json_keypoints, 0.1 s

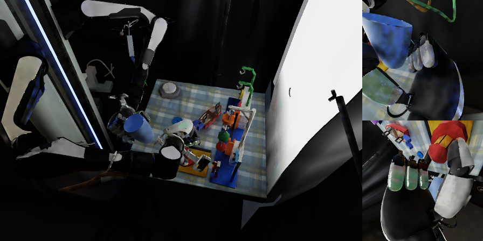R 433 -174 94, -18 -1 -98, 8 -100 0, 34, tips 49 107 69, 59 55 80, 27 85 -4, 45 78 -12, 57 81 -32. L 257 -129 128, 90 -41 13, -37 -89 -25, 71, tips 34 -122 75, 38 -27 84, 18 -76 6, 34 -76 -8, 48 -75 -21. Camera 505 -573 815, -13 59 -79, 98 21 0
{"right": {"points": [454.6, -172.5, 212.1, 431.2, -146.8, 94.1, 435.5, -200.8, 93.9], "thumb": [49.2, 107.2, 69.2], "index": [59.0, 54.9, 80.3], "middle": [27.1, 85.0, -4.5], "ring": [45.0, 78.1, -12.2], "little": [56.7, 80.6, -31.7]}, "left": {"points": [149.1, -80.0, 112.1, 240.6, -169.8, 116.5, 274.1, -88.7, 139.4], "thumb": [33.5, -121.5, 75.4], "index": [38.4, -26.8, 84.3], "middle": [18.4, -76.1, 5.5], "ring": [33.7, -75.6, -7.8], "little": [48.5, -75.3, -21.1]}}

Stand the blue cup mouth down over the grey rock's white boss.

{"right": {"points": [454.7, -172.6, 212.1, 431.9, -154.3, 94.1, 435.0, -193.5, 93.9], "thumb": [49.3, 107.2, 69.1], "index": [59.1, 54.7, 80.4], "ring": [45.0, 78.1, -12.1]}, "left": {"points": [154.1, -59.2, 108.9, 246.6, -142.6, 126.4, 270.4, -76.7, 153.3]}}
